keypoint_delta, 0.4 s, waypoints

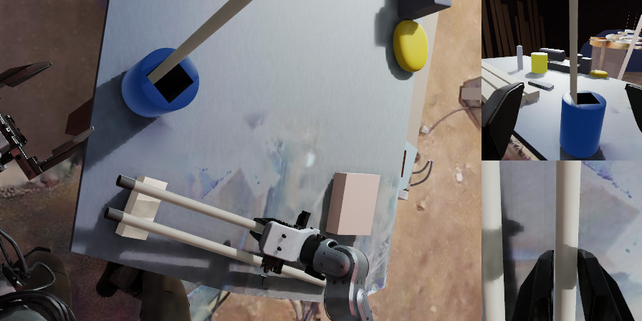R 400 746 -103, -39 89 25, 34 -12 93, 16. L 69 596 75, 83 -21 52, 52 -4 -85, 81. Camera 789, 44 90 1, 90 -44 0

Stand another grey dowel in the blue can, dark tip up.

R491390514444431575440432542 L500500500503500496498500503
